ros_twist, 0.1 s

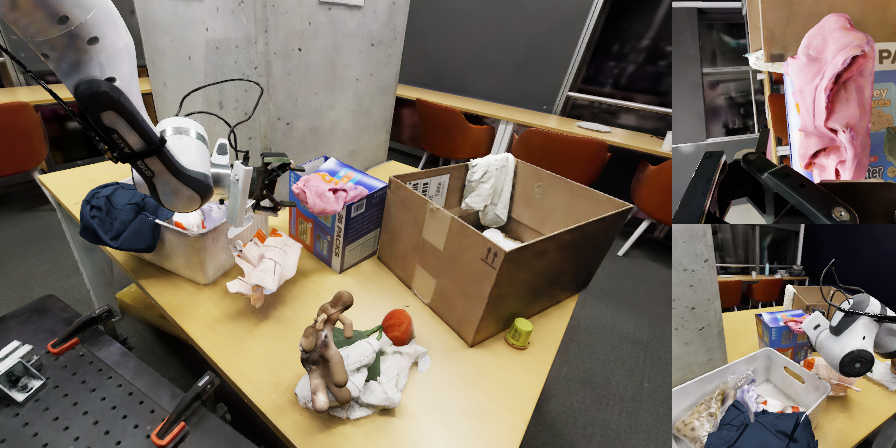R 781 36 244, 81 -54 -21, -17 12 -98, 88. Camera 172 -432 606, 74 44 -51, 54 -84 7

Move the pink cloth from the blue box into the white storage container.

twist: {linear: {x: 0.022, y: -0.016, z: -0.006}, angular: {x: 0.00, y: 0.00, z: 0.00}}
gripper: {position: 0.088}
